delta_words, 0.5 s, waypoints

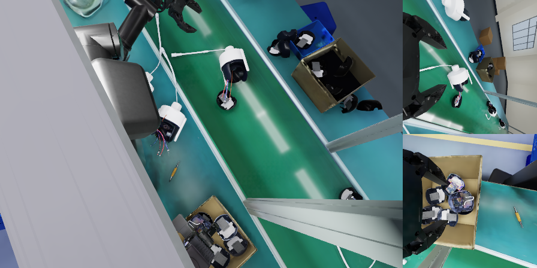R 10 1058 -177, 9 100 0, 72 -7 69, 103. L -4 972 793, 80 57 -18, -23 2 -97, 103. Camera 1206, 0 97 24, 100 0 0

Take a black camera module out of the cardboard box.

R left 48 down 12 away 6 tipnear 1 ccw 10 tipleft 5
